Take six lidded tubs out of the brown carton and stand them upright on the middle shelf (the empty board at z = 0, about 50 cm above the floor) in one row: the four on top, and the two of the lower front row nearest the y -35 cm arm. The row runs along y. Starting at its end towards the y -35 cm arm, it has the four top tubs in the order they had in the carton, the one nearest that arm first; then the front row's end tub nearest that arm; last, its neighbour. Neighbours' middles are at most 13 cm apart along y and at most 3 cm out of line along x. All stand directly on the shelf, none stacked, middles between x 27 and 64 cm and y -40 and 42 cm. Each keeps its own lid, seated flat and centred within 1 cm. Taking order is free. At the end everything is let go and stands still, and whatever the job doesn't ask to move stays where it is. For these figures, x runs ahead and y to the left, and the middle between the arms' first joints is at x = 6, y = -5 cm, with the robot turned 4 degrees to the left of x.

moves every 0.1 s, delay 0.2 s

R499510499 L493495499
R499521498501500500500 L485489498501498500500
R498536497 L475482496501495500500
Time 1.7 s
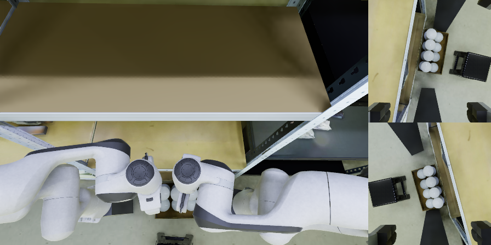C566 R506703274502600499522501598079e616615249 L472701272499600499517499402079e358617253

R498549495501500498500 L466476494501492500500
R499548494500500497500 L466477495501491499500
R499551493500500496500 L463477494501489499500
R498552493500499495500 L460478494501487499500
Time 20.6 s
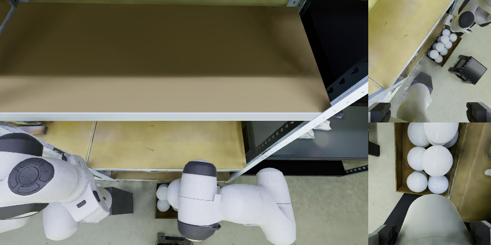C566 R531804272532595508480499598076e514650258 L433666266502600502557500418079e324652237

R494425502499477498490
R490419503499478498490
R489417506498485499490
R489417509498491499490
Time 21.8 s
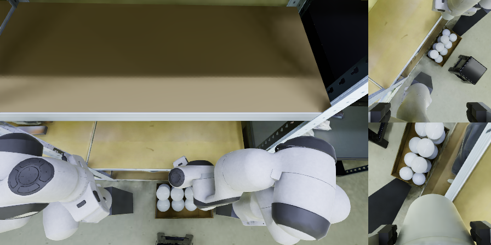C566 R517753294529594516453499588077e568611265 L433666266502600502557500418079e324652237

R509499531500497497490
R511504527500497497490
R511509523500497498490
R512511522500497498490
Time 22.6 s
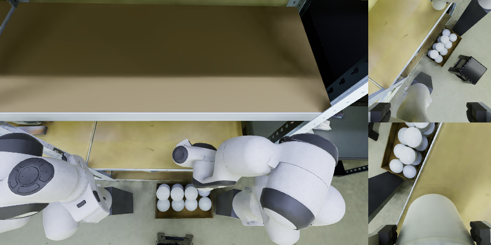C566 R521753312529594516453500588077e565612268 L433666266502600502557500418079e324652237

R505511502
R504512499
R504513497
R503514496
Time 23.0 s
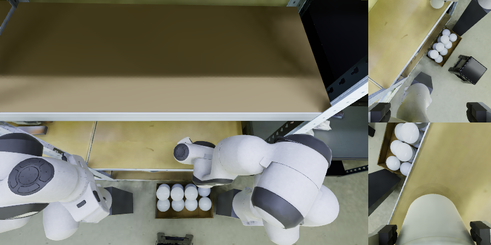C566 R522755315530594517452499588077e561613268 L433666266502600502557500418079e324652237

R503511496
R502508495
R502506495
R501504494
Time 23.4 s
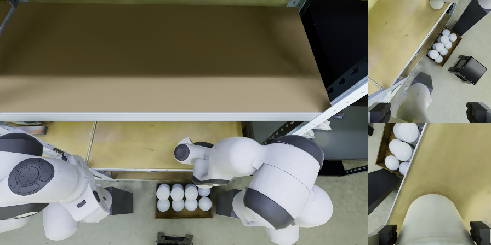C566 R522758316530594517452499588077e558614267 L433666266502600502557500418079e324652237

R501503494
R501503493
R501503494
R502502495
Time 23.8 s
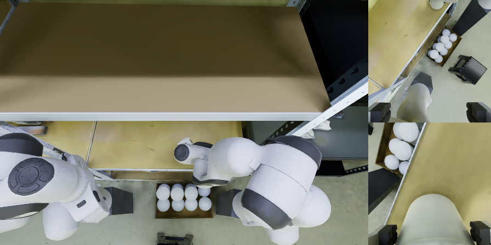C566 R522759316530594517452499588077e557614267 L433666266502600502557500418079e324652237

R503502497
R503501498
R502500498
hold
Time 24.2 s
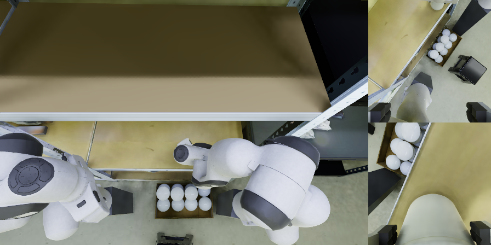C566 R522759315531594517451500587076e556615267 L433666266502600502557500418079e324652237

hold
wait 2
R498499498500500501514
R496499497
R491498494
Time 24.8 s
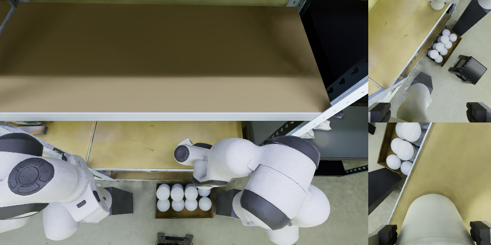C566 R523759315530594517451500587077e556615267 L433666266502600502557500418079e324652237

R487497492
R484497484
R482496477
R485503468
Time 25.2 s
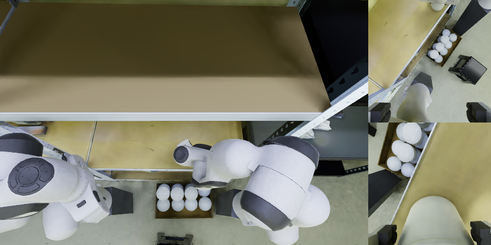C566 R521760313530594516451500587077e556615266 L433666266502600502557500418079e324652237

R488509460
R494512460502502499500
R497518459502503498500
R499522459502503499500
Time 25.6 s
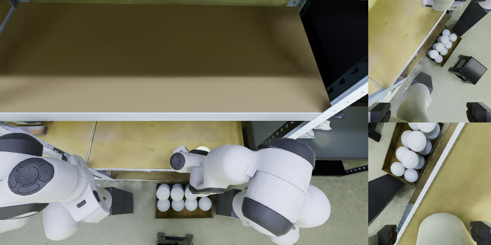C566 R516761303528595516449501586077e554615264 L433666266502600502557500418079e324652237

R499526458502503499500
R499521470503502499500
R499523470503502498500
R498525469503502499500
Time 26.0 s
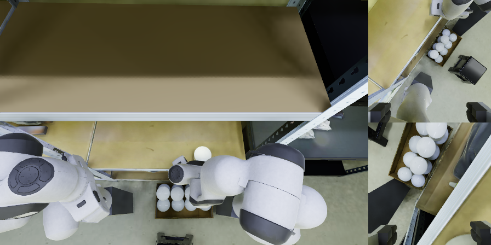C566 R516766291529595515450502586077e550617260 L433666266502600502557500418079e324652237

R497529464503502499500
R498524472503502499500
R498528473503502499500
R497532473503502499500
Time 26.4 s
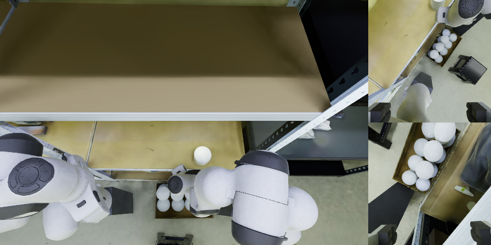C566 R515772282529595515450502586077e543620256 L433666266502600502557500418079e324652237

R495536470503502499500
R493544472503508499500
R492549476504513499500
R491547483503515499500
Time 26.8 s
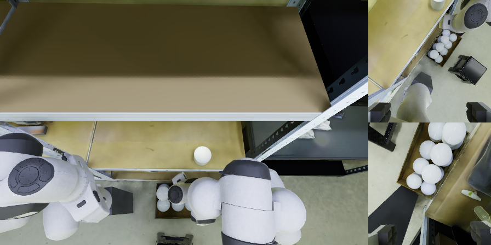C566 R515780273529595514451502587077e535625253 L433666266502600502557500418079e324652237

R491551494503518499500
R490554503502521499500
R491546507502519499500
R490549510502520499500
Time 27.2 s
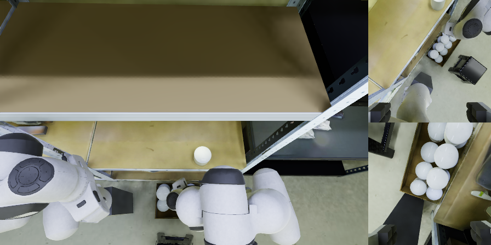C566 R514791268531594510465501594077e525635252 L433666266502600502557500418079e324652237

R490551510502521499500
R490544507502518500500
R489548506502518500500
R489551506502519500500
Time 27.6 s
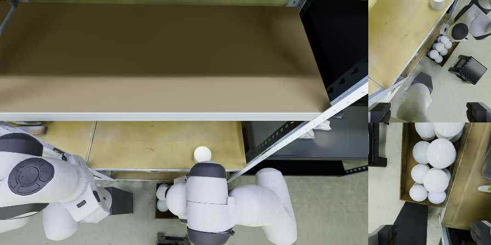C566 R513801271533594506480501598077e517644257 L433666266502600502557500418079e324652237

R489549505501518499500
R488553506501513499500
R488555506501508499500
R487556506501505500500
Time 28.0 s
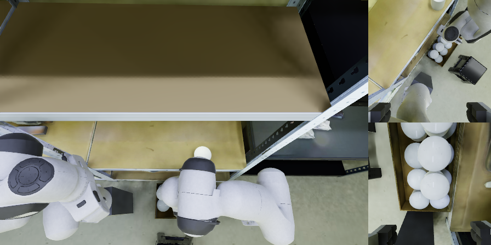C566 R512814274534594500497501600077e511657263 L433666266502600502557500418079e324652237

R489547503502504500500
R490542502502503500500
R490537501
R490533501
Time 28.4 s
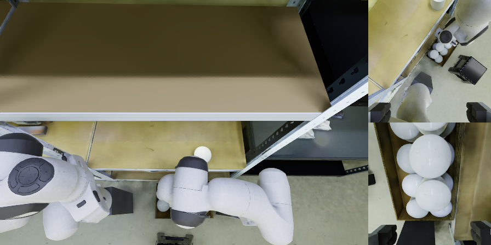C566 R510824275534594499500501600077e507667266 L433666266502600502557500418079e324652237

R490529501
R491526502
R492523502
R493520501
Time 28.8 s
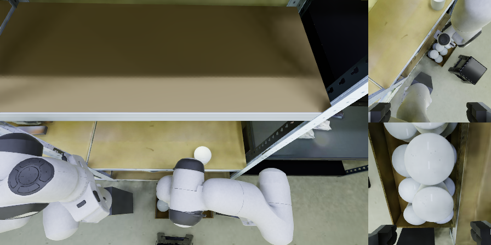C566 R509831276535594500500501600077e505674266 L433666266502600502557500418079e324652237

R493519501
R494518501
R494518501
R494515501
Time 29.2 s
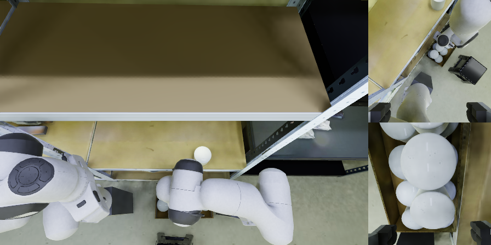C566 R508836276535594500500500600077e504678266 L433666266502600502557500418079e324652237

R495512501
R495509500
R495507500
R495507500
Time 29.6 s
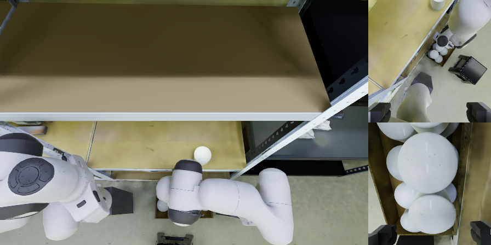C566 R508838276535594500500500600077e504680266 L433666266502600502557500418079e324652237

R495507500
R497506500
R498505500
R500503500
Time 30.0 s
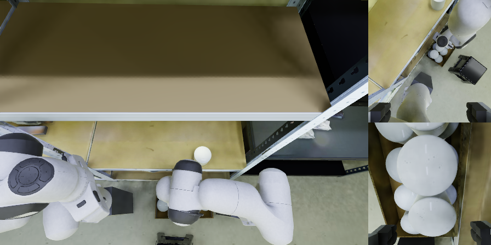C566 R507838276534594500501500600077e504681266 L433666266502600502557500418079e324652237

hold
hold
R500498500
R500498500
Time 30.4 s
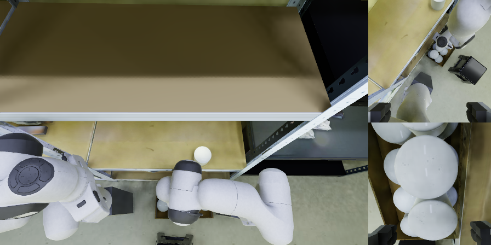C566 R507840276534594500502499600077e504683266 L433666266502600502557500418079e324652237

R500498500
R500498500
R500498501
R500498501
R500498501
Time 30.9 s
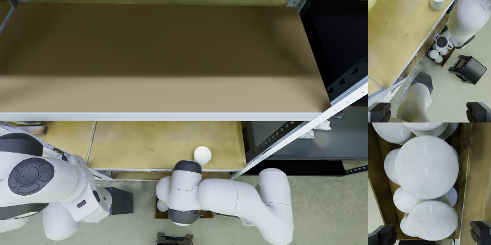C566 R506840276534594500502499600077e504683266 L433666266502600502557500418079e324652237

R500498501
R500498501
R500498501
R500498501
R500498501
R500498501
R500498501
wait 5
R501514499501498499500
R500529498502497499500
R498541497503496498500
R497541498504496499500
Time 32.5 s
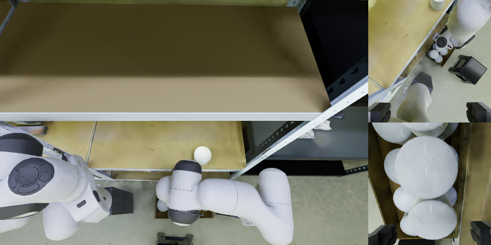C566 R506840276535594500501500600077e504683266 L433666266502600502557500418079e324652237

R497543499503497499500
R498541500503498500500
R498538502
R498534503
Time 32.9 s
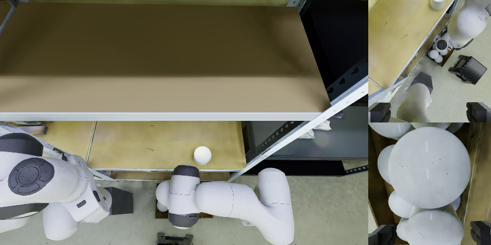C566 R507847275537593502499498600077e503690263 L433666266502600502558500418079e324652237

R498530502
R497526501
R500522501
R503518501
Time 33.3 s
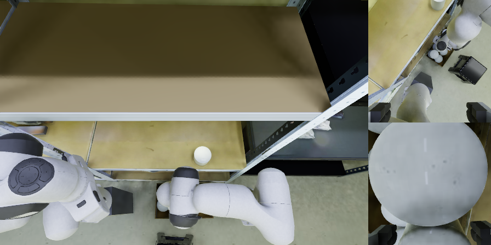C566 R507854276537593503498497600077e503697263 L433666266502600502558500418079e324652237

R504515501
R504513500
R503511500
R503511500
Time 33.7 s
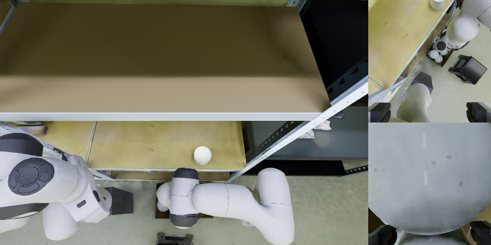C566 R508856276537593503498497600077e504699263 L433666266502600502558500418079e324652237

R503510500
R502510500
R501510500
R500509500
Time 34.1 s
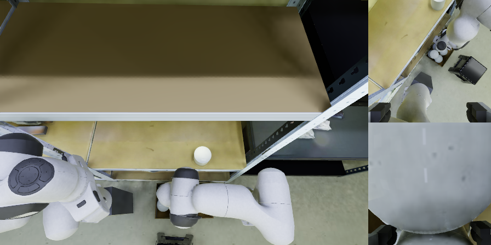C566 R509857276538593503498497600077e504700263 L433666266502600502558500418079e324652237

R500509500
R500509500
R500509500
R499508500
R499505500
R498503500
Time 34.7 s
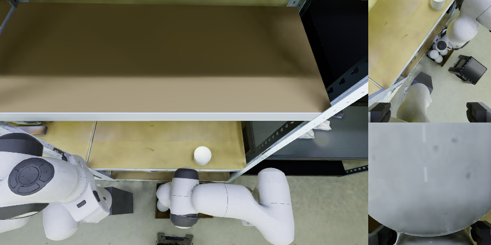C566 R509858276537593504498497600077e504701263 L433666266502600502558500418079e324652237

R498500501
R498499501
R499498501
R500498500
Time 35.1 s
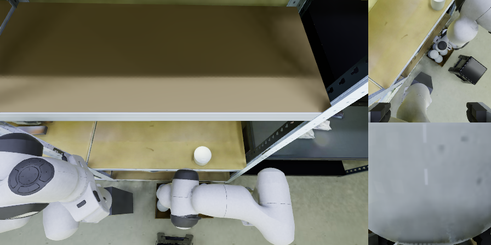C566 R509859276536593505498496600077e504703262 L433666266502600502558500418079e324652237

R501498499
R501498499
R501498499
R501498499
R501498499
R501498499
R501498499
R501498499
R501498499
R501498499
R501498499
R501498499
R500498499
R500498499
hold
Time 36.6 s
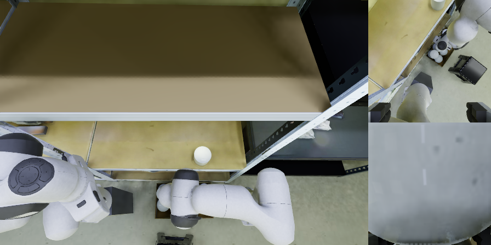C566 R509859276536593505498496600077e504703262 L433666266502600502558500418079e324652237

hold
R501499499
R503500499
R504500499
R504501500
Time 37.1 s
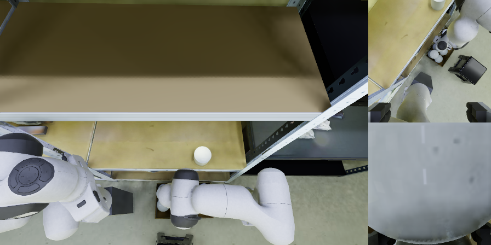C566 R509859276536593505498496600077e504702262 L433666266502600502558500418079e324652237

R503501500
hold
hold
R501501500
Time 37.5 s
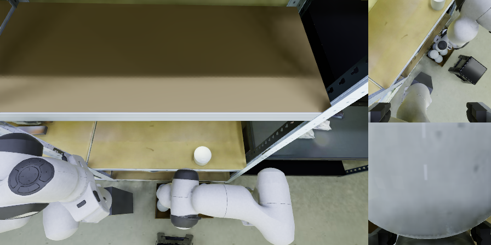C566 R510859276537593504498496600077e504702262 L433666266502600502558500418079e324652237

hold
hold
hold
hold
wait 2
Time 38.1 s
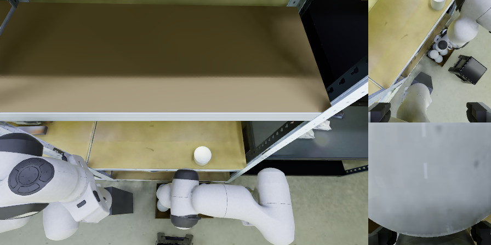C566 R511859276536593505498496600077e504702262 L433666266502600502558500418079e324652237

hold
R500501500499500500493
R500501500499500500493
R500501500499500500494
R500501500499500500504
